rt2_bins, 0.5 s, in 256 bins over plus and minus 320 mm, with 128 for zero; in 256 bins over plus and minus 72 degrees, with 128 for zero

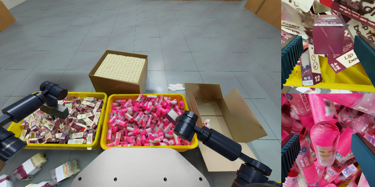R 488 -214 221, 29 1 -96, -70 -68 -22, 49. L 518 563 223, -16 26 -95, -27 -94 -21, 50. Base. Camera 154 0 989, 62 0 -79, 0 -100 0

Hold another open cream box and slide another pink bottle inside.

0 129 128 124 128 128 128 123 128 129 124 128 128 128 121 128 128 128
